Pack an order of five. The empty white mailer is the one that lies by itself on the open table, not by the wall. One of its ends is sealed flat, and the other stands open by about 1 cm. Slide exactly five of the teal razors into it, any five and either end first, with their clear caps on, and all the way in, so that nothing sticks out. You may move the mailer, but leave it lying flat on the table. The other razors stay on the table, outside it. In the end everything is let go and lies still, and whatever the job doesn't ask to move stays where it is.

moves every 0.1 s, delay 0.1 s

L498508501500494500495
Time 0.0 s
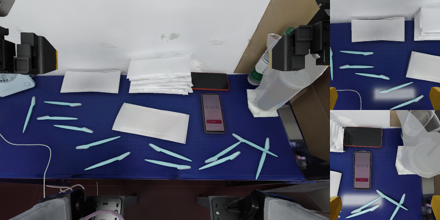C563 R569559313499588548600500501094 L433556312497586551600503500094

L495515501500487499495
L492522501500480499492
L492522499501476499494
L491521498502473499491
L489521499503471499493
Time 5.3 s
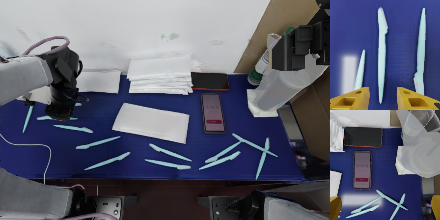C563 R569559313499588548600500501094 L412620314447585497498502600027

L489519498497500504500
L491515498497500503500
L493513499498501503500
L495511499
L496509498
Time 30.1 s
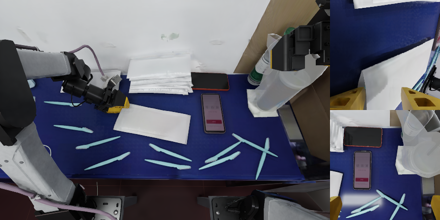C563 R569559313499588548600500501094 L463628324575566491566425494036

L478494516506500500500
L485485508506497502500
L492476501507494505500
L488465499510491510500
L481457502513489513500
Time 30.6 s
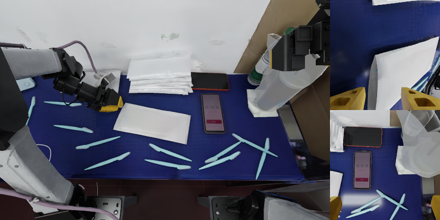C563 R569559313499588548600500501094 L458624323570571495571430493036

L469467502513489513500
L459480498510489512500
L453490495507490511500
L467495498505494507500
L468495498507496507500
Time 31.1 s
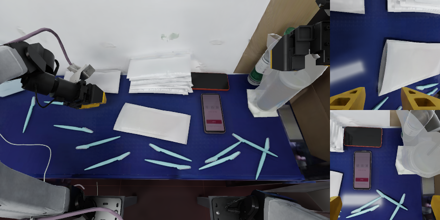C563 R569559313499588548600500501094 L445613321555582514583445495036

L465495497508497508500
L456494496510496509500
L465493499510498507500
L466494497509499508500
L463495497510498509500
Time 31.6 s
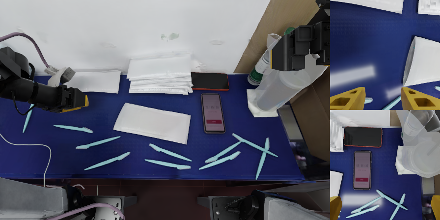C563 R569559313499588548600500501094 L432612318545587523589455498036

L456494496511497510500
L466494497509498508500
L467494496508499508500
L463494496509499508500
L455493495510497510500
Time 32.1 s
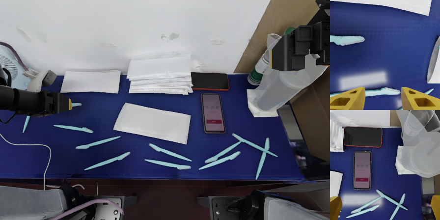C563 R569559313499588548600500501094 L418612315533589532594465500036

L466494496509499508500
L467493496509499508500
L464493495509499509500
L456493494510497511500
L467493496508499508500
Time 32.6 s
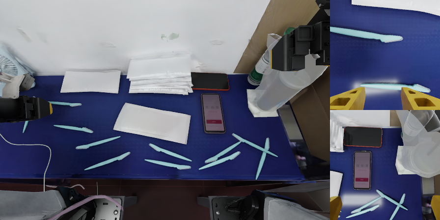C563 R569559313499588548600500501094 L402611312520589541597476504036

L467493495508499508496
L463493496509499509500
L455492494510497511500
L468494496508499508500
L469497496508499507500
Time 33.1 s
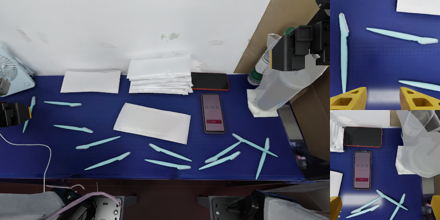C563 R569559313499588548600500501094 L387610309505587550599489509033

L468499497508499507500
L467500495508498507500
L476503497506500504500
L488511500503501500500
L494517503
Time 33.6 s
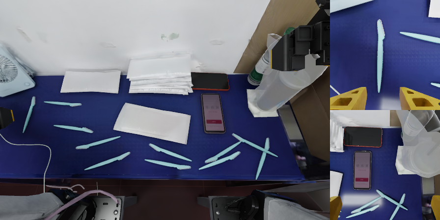C563 R569559313499588548600500501094 L376608307492583555599501513033

L497519503500501497500
L498518502
L497514502
L497513502500501499500
L498514503
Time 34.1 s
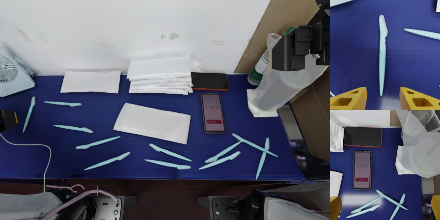C563 R569559313499588548600500501094 L374613307492583555599501513033

L498513502
L499513502499501497500
L499512502
L499510503
L499507503
